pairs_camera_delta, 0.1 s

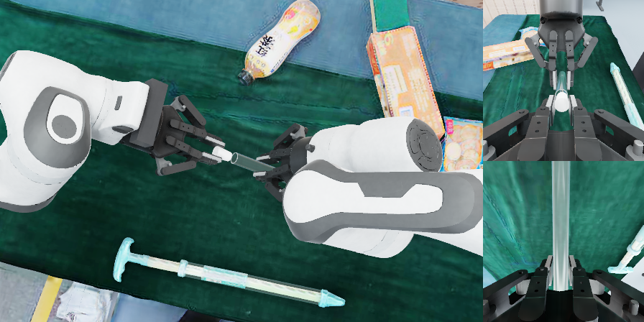R 40 11 1003, -56 9 82, -20 95 -24, 18. L -49 -18 959, 81 30 51, -20 95 -24, 17. Camera 1105, 0 -24 -97

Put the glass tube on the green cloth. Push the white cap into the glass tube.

R: position x=+0 y=+0 z=+0 grip=-18 | L: position x=+5 y=+1 z=+4 rotation rx=+0.1 ry=-0.2 rz=+0.0 grip=-17
